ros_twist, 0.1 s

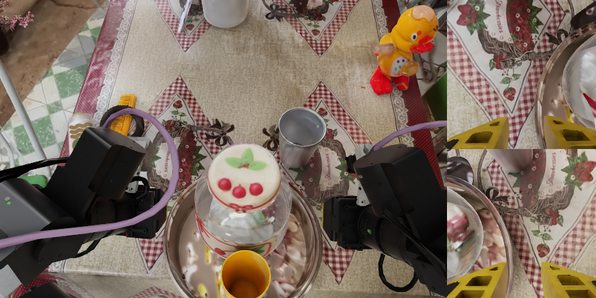R 187 -145 115, 49 21 -84, 12 -98 -17, 26. L 183 150 118, 46 -20 -86, -9 -98 18, 26. Camera -34 10 657, 51 5 -86, 6 -100 -2

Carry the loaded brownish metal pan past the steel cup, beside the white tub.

right_twist: {linear: {x: -0.007, y: 0.018, z: -0.033}, angular: {x: 0.04, y: 0.01, z: 0.03}}
right_gripper: {position: 0.025}
left_twist: {linear: {x: -0.007, y: -0.020, z: -0.027}, angular: {x: -0.04, y: -0.03, z: -0.04}}
left_gripper: {position: 0.025}
